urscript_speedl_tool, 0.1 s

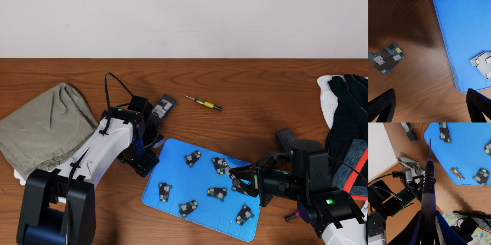R 123 648 210, -76 53 37, 16 70 -69, 15. L -134 763 276, -1 100 -4, 78 -1 -62, 75. Camera 837, 0 88 48, 100 0 0

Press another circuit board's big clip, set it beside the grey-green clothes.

speedl(in_tool([0.000, 0.000, 0.000, 0.00, 0.00, 0.00]), a=5) # right
rq_move(255) # right
speedl(in_tool([0.000, 0.087, 0.018, -0.01, -0.04, 0.69]), a=5) # left
rq_move(52) # left
